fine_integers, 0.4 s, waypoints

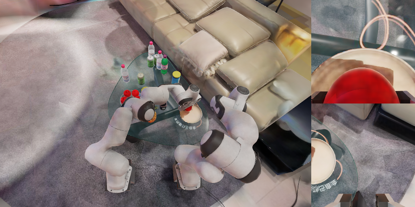R 301 -504 263, 0 0 -100, -51 -86 0, 26. L 469 -308 62, 0 -1 -100, 48 -88 1, 67. Camera -192 -14 1268, 51 -1 -86, -3 -100 0
30129,-50364,26314,-30278,8289,-48,2649,46908,-30756,6233,30319,7801,15,6738

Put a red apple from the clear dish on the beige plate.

30114,-50386,26315,-30289,8310,-27,2589,47047,-31596,5154,30252,7555,12,6247
